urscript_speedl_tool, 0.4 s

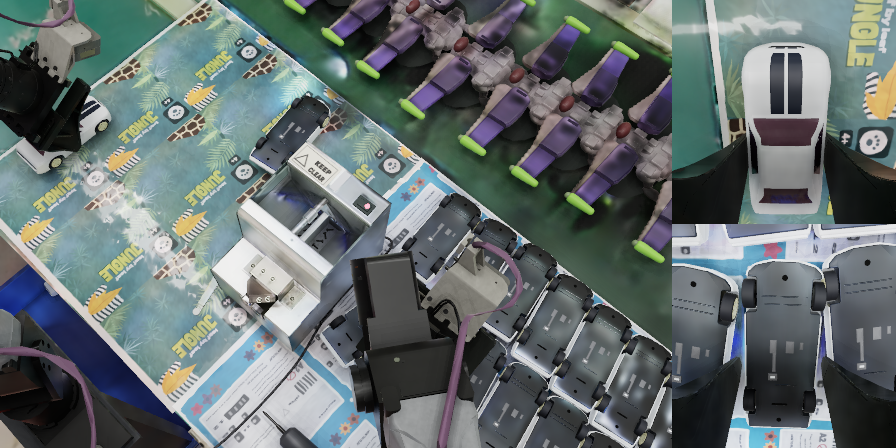R 93 719 143, 34 86 37, 75 -1 -66, 61. L -371 729 453, 31 89 32, 74 -2 -67, 52. Camera 758, 0 92 40, 100 0 0

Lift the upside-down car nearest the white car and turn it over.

speedl(in_tool([0.000, 0.000, 0.001, 0.00, 0.00, 0.00]), a=5) # right
rq_move(76) # right
speedl(in_tool([0.000, 0.000, 0.000, 0.00, 0.00, 0.00]), a=5) # left
rq_move(147) # left
